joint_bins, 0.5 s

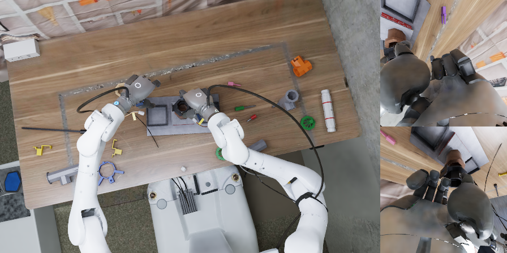R joints -23 -35 -49 -120 -47 -45 52, 568 -17 167, 3 25 -97, -99 17 2, 44, tips -53 -132 240, -52 -191 240, -11 -127 172, 11 -127 167, 23 -134 139. L joints 18 34 27 -88 40 -25 -43, 626 92 204, 11 -4 -99, 90 -41 12, 62, tips -80 129 220, -80 205 221, -32 148 127, -13 151 125, 2 166 111. Camera 290 20 1384, 16 -3 -99, -21 -98 0

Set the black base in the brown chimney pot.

126 130 126 129 126 125 127 0 128 128 128 128 128 128 128 128 128 128 128 128 128 128 128 128 128 128 128 128 128 128 173 128 128 128 128 128 128 128 128 128 128 128 128 128 128 128
